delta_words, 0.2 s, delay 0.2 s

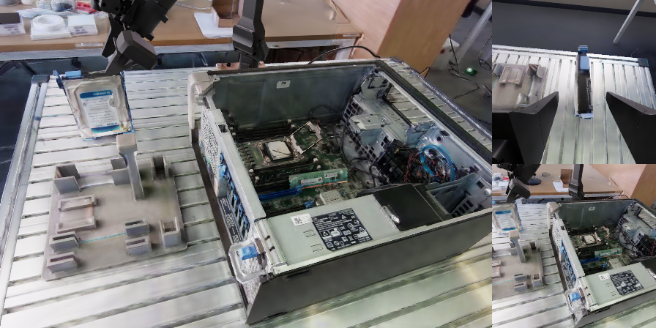R -221 306 526, -62 75 -22, -37 -3 93, 60. Camera 487, 8 72 68, 99 -11 0

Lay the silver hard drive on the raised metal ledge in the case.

R left 3 down 11 away 4 tipnear 1 ccw 1 close 1
